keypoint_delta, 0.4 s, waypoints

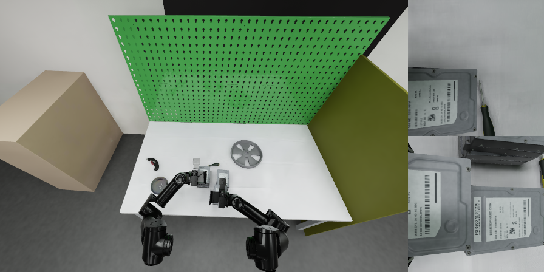R 114 1202 392, 4 91 42, 99 0 -10, 99. L -57 1163 526, 3 90 44, 100 0 -6, 108. Camera 1299, 0 79 62, 100 0 0

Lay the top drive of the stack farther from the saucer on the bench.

R491539466534500502474498505 L529504497500501499500500500
